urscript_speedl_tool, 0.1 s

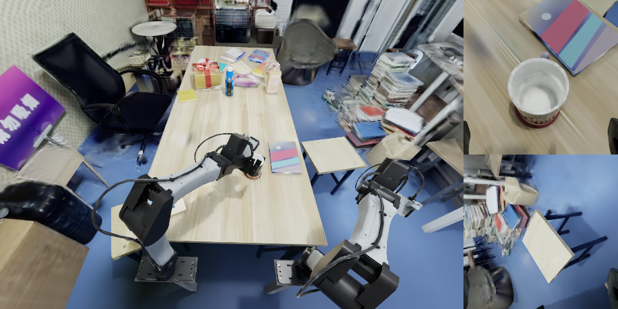R 548 580 335, 70 59 39, -42 79 -45, 98. L 88 623 493, 49 64 60, 78 -2 -62, 97. Camera 802, 2 77 64, 100 -3 0

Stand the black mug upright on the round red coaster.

speedl(in_tool([0.000, 0.000, 0.000, 0.00, 0.00, 0.00]), a=5) # right
rq_move(0) # right
speedl(in_tool([-0.003, -0.001, 0.004, 0.00, 0.00, 0.00]), a=5) # left
rq_move(1) # left
